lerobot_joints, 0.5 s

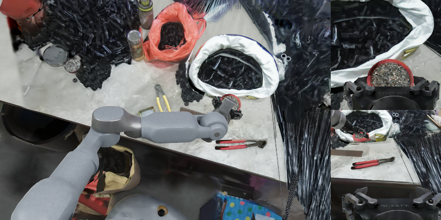R joints -9 -27 -86 136 61 12 10, 297 -337 179, 79 22 -58, 27 -96 0, 101. L joints 13 -77 47 -71 -92 23 -55, 672 -68 85, 70 -12 -70, -17 -99 -1, 95. Camera 160 -7 1143, 31 16 -94, 46 -89 0
{"right_j1.pos": -9.0, "right_j2.pos": -27.0, "right_j3.pos": -86.2, "right_j4.pos": 135.7, "right_j5.pos": 60.7, "right_j6.pos": 12.1, "right_j7.pos": 10.1, "right_grip.pos": 99, "left_j1.pos": 12.7, "left_j2.pos": -77.4, "left_j3.pos": 46.7, "left_j4.pos": -71.1, "left_j5.pos": -92.2, "left_j6.pos": 22.8, "left_j7.pos": -55.0, "left_grip.pos": 93}

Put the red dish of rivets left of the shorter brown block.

{"right_j1.pos": -9.0, "right_j2.pos": -27.0, "right_j3.pos": -86.2, "right_j4.pos": 135.7, "right_j5.pos": 60.7, "right_j6.pos": 12.1, "right_j7.pos": 10.1, "right_grip.pos": 100, "left_j1.pos": 16.0, "left_j2.pos": -55.1, "left_j3.pos": 45.0, "left_j4.pos": -90.4, "left_j5.pos": -93.5, "left_j6.pos": 23.9, "left_j7.pos": -51.4, "left_grip.pos": 53}
